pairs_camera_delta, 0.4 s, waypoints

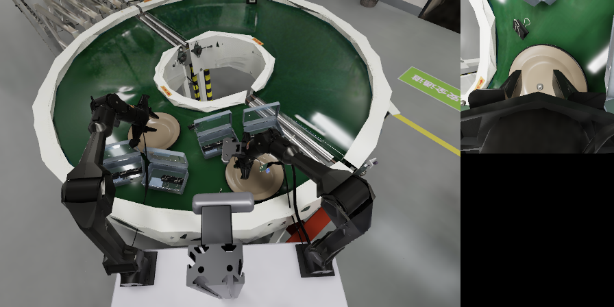R 23 27 882, -37 28 89, -7 94 -32, 38. L -284 -112 898, 27 11 96, -16 98 -7, 38. Camera 877, -2 -54 -84

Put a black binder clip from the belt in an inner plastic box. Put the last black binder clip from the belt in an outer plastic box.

R: position x=-4 y=+43 z=-11 rotation rx=+0.7 ry=-6.3 rz=-10.5 grip=+1 | L: position x=+38 y=-30 z=+31 rotation rx=-3.5 ry=+4.5 rz=-13.6 grip=+1
